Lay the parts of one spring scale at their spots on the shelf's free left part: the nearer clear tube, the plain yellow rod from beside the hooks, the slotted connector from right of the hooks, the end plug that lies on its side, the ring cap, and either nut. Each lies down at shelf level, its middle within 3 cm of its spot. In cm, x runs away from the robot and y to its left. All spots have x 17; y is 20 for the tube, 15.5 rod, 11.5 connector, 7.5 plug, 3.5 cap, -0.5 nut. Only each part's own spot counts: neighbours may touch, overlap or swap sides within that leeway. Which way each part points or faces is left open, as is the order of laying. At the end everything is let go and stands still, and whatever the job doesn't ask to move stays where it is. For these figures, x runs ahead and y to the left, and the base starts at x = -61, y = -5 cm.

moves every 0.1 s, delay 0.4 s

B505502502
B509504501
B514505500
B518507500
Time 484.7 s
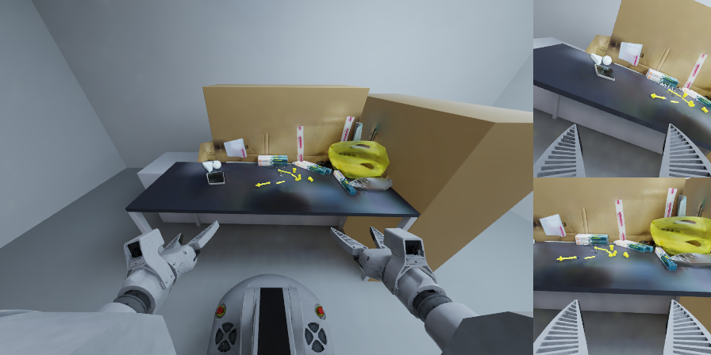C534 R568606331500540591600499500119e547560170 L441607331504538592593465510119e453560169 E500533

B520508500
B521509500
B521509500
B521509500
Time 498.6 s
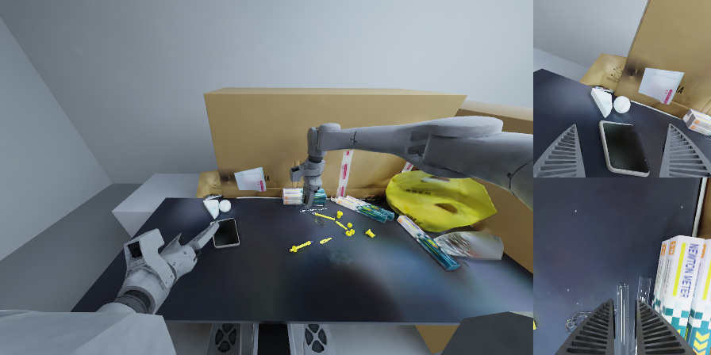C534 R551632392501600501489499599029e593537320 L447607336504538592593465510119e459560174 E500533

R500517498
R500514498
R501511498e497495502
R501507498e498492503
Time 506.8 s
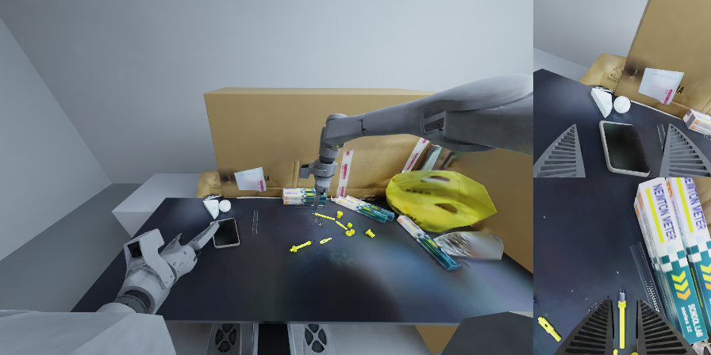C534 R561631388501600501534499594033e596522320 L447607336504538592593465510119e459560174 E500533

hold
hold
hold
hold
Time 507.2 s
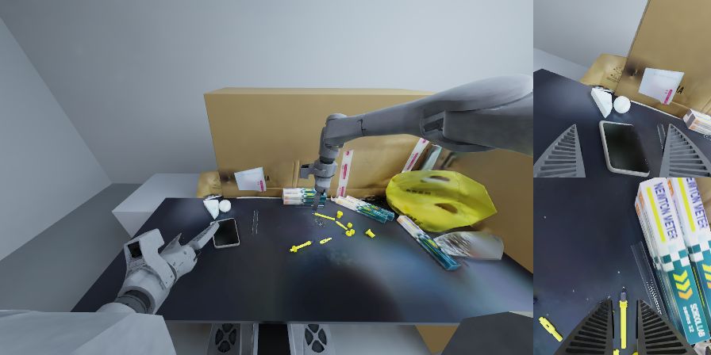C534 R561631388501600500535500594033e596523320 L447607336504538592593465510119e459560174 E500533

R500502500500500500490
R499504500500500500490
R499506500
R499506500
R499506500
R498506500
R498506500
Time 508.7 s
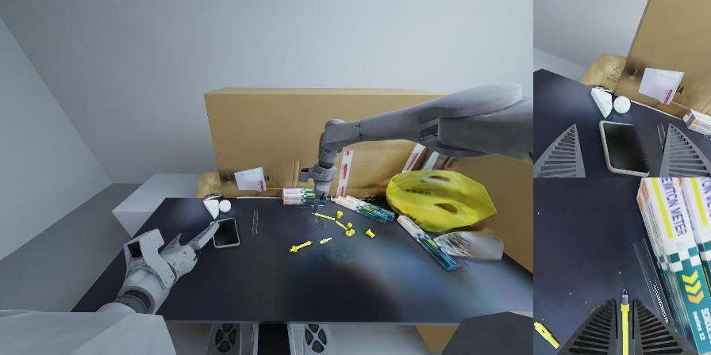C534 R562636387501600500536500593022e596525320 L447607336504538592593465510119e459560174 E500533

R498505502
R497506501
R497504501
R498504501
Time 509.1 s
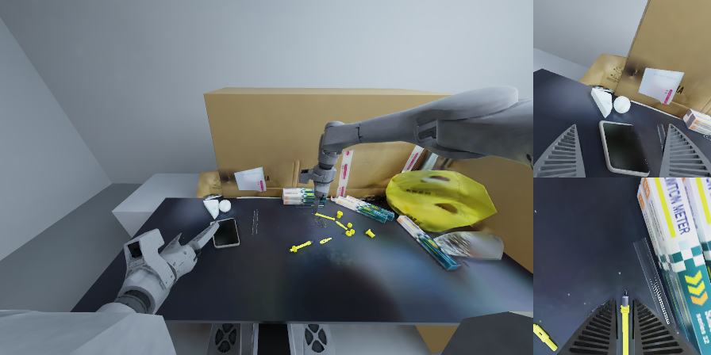C534 R562638387501600500536500593022e596526320 L447607336504538592593465510119e459560174 E500533

R498505501
R498506501
R498505501
R498504502
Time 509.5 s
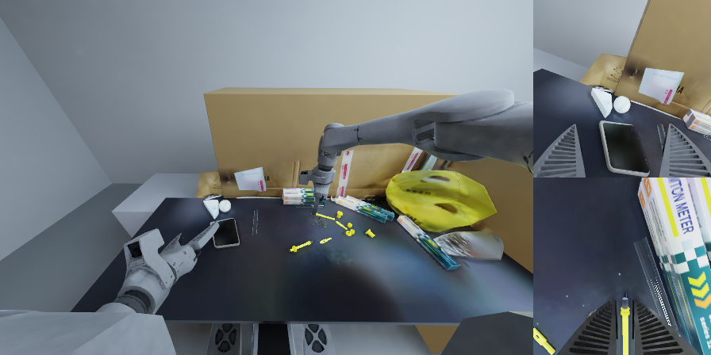C534 R562639387501600500536500593022e595527320 L447607336504538592593465510119e459560174 E500533

R498503502
R498503501
R498503501
R498503501
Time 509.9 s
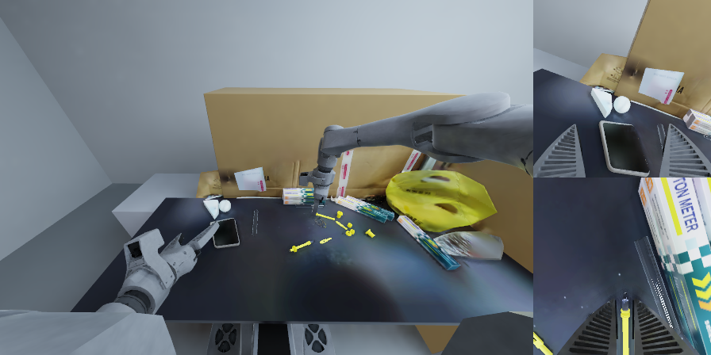C534 R562641387501600500536500593022e595528320 L447607336504538592593465510119e459560174 E500533

R498502502
R498502502
R498503501
R498503501
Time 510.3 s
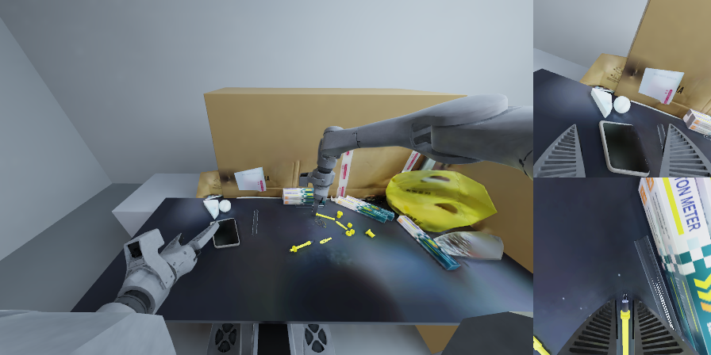C534 R562642387501600500536500593022e595529320 L447607336504538592593465510119e459560174 E500533

R498502502
R498502502
R500500500500500500500
hold
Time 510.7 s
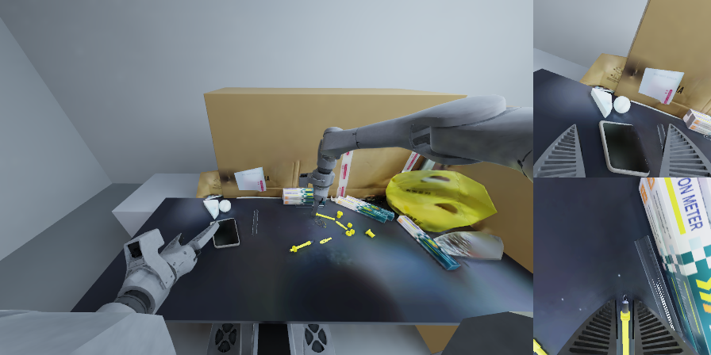C534 R562643387501600500536500593022e595529320 L447607336504538592593465510119e459560174 E500533

hold
R500499500
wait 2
R501499501500500500485
R501499500500500500485
hold
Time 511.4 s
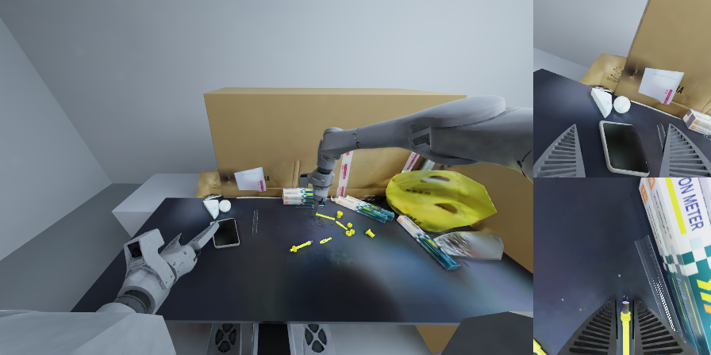C534 R561643387501600499536500593022e595529320 L447607336504538592593465510119e459560174 E500533

hold
hold
hold
R500494500
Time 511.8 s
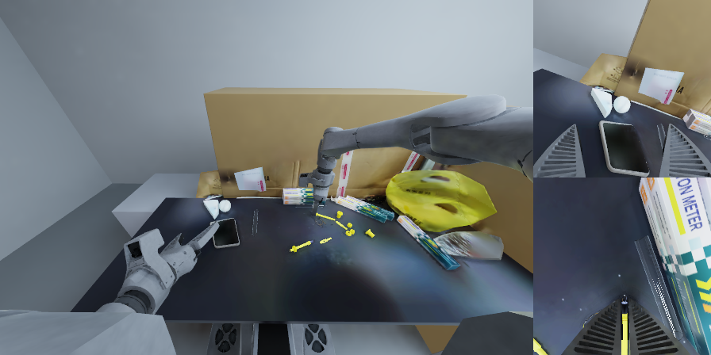C534 R561642387501600499536500593007e595529320 L447607336504538592593465510119e459560174 E500533

R500489500
R500479500
R501471500
R501480501
R501493501
hold
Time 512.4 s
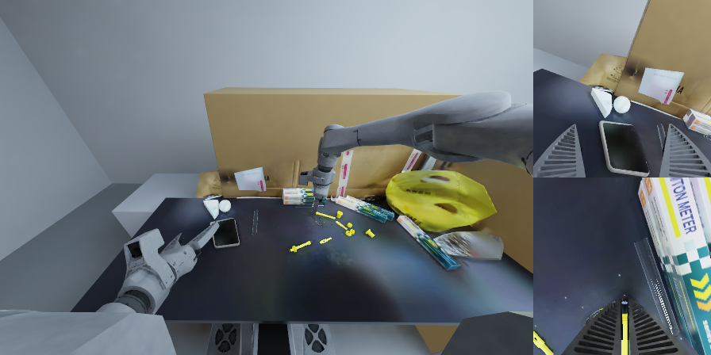C534 R561638387501600499536500593008e596527320 L447607336504538592593465510119e459560174 E500533

hold
R491497495500493500500
R482494491500486500500
R474491491500477500500
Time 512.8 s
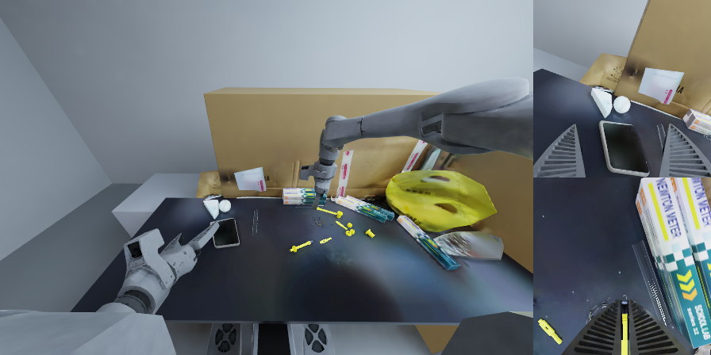C534 R561633387501600500536500593007e596523320 L447607336504538592593465510119e459560174 E500533

R471491491501472500500
R467492490501470501500
R467494489500470501500
R468496488500470500500
R468497488501470500500
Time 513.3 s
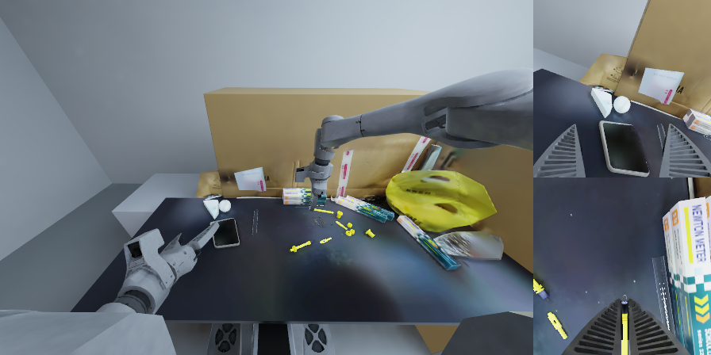C534 R553631383502600500508500600007e596519320 L447607336504538592593465510119e459560174 E500533

R468498487500470500500
R468500487500469500500
R468501487500469500500
R468501486500470500500
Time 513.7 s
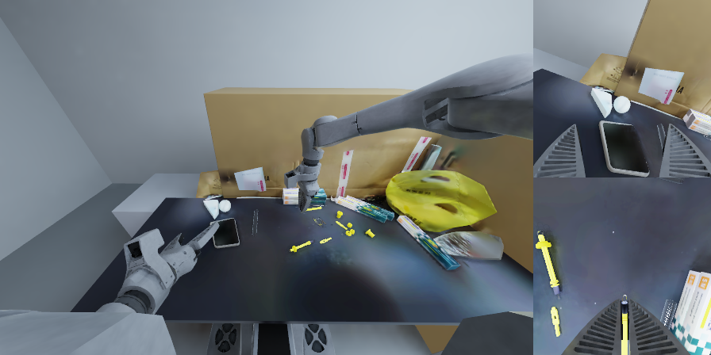C534 R540629378501600500467500594007e594516320 L447607336504538592593465510119e459560174 E500533

R469501486500470500500
R468501486500470500500
R467501486500470501500
R467502485499470501500
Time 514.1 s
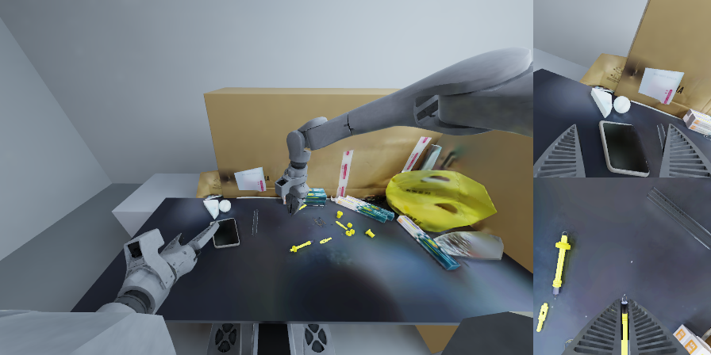C534 R528629372501600501431500572007e590514322 L447607336504538592593465510119e459560174 E500533

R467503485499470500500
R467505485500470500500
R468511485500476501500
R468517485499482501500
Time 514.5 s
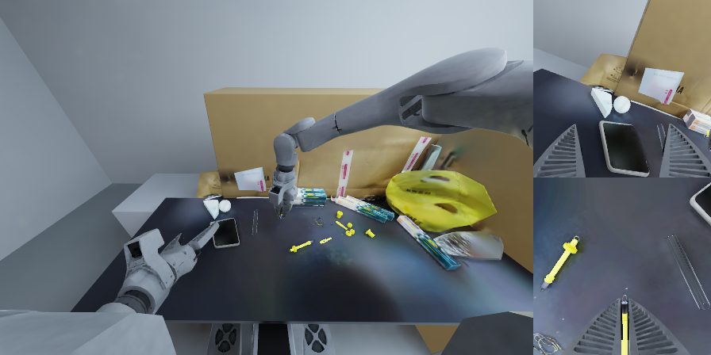C534 R516629367500600501407500538003e583515324 L447607336504538592593465510119e459560174 E500533

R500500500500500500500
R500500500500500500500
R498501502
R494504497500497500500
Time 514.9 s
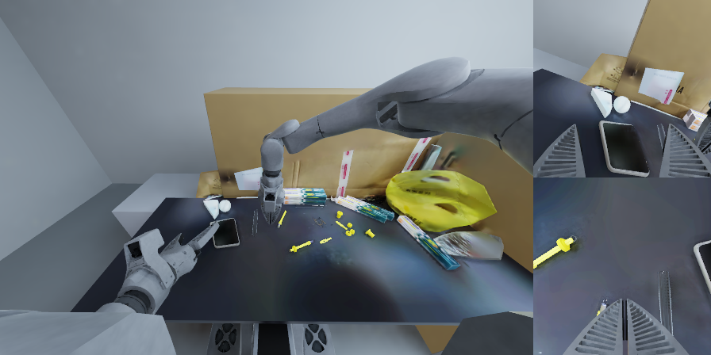C534 R505633363500600501400500505003e576517326 L447607336504538592593465510119e459560174 E500533

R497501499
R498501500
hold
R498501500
